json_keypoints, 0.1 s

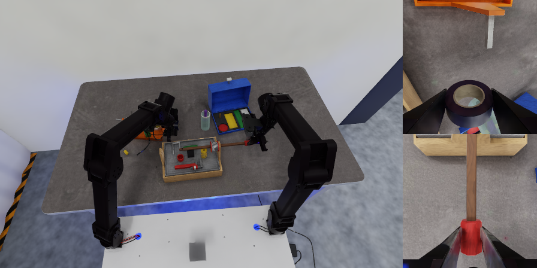R 313 -245 130, -1 32 -95, 100 4 0, 22. L 447 61 95, 36 -27 -89, 92 -8 39, 47. Camera -127 -16 881, 55 -4 -83, -8 -100 -1
{"right": {"points": [314.6, -283.1, 243.4, 292.5, -245.7, 129.6, 334.1, -244.1, 129.7]}, "left": {"points": [403.3, 92.9, 201.8, 477.3, 58.1, 107.8, 416.1, 63.6, 81.4]}}

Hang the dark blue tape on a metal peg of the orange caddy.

{"right": {"points": [314.7, -283.3, 243.3, 303.3, -245.3, 129.7, 323.3, -244.5, 129.7]}, "left": {"points": [414.7, 102.1, 189.0, 473.5, 66.8, 89.9, 453.3, 69.1, 79.7]}}
